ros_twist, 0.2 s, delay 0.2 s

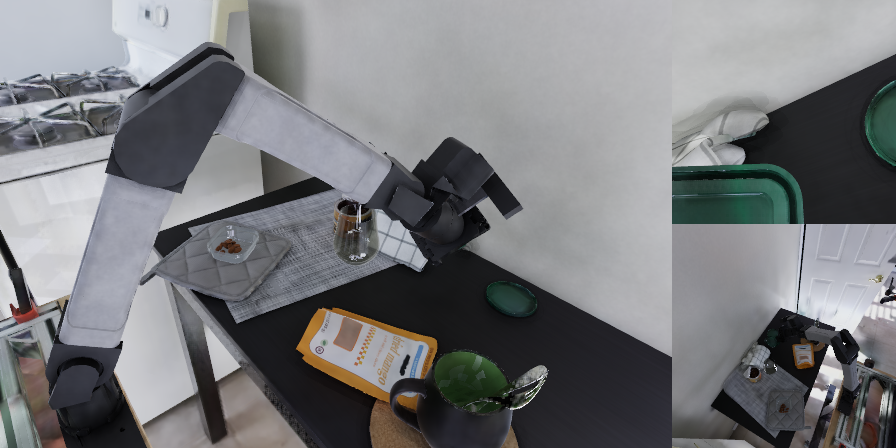R 517 -106 110, 79 13 -60, -18 -88 -43, 13. Camera 29 -422 510, 54 65 -54, 77 -64 2

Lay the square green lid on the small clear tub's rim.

twist: {linear: {x: -0.079, y: 0.107, z: 0.049}, angular: {x: -0.16, y: -0.02, z: 0.30}}
gripper: {position: 0.000}
